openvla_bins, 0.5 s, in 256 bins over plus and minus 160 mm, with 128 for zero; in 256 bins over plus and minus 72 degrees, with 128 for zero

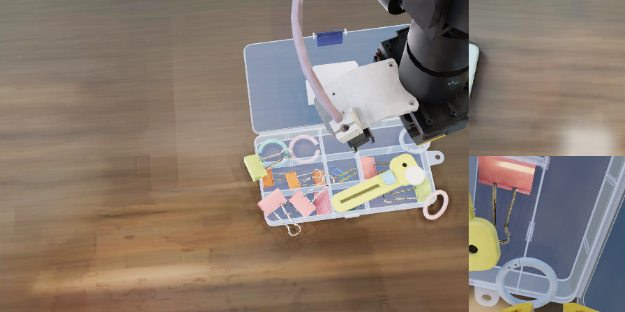R 175 -37 713, 6 38 92, -36 -85 38, 11. L -338 -70 458, 1 -13 99, 100 -8 -2, 94. Camera 707, -4 -37 -93

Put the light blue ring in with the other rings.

127 131 135 128 128 128 29 128 128 128 128 128 128 255
